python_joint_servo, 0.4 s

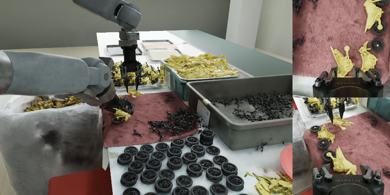R joints -15 63 -56 80 53 -26 -7, 528 84 27, 34 64 -69, 88 -48 -1, 74. L joints -11 -52 78 -56 -27 22 60, 590 258 39, 2 -15 -99, -99 -12 0, 38. Camera 453 -701 421, 19 90 -39, 98 -20 0
right.servo_j([-0.258, 1.094, -0.978, 1.399, 0.922, -0.453, -0.119])
right.gripper.move(0.074)
left.servo_j([-0.195, -0.915, 1.357, -0.977, -0.463, 0.381, 1.044])
left.gripper.move(0.038)

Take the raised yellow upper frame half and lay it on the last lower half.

right.servo_j([-0.195, 0.998, -0.973, 1.526, 1.013, -0.475, -0.123])
left.servo_j([-0.231, -0.798, 1.286, -1.090, -0.546, 0.346, 1.044])
left.gripper.move(0.027)
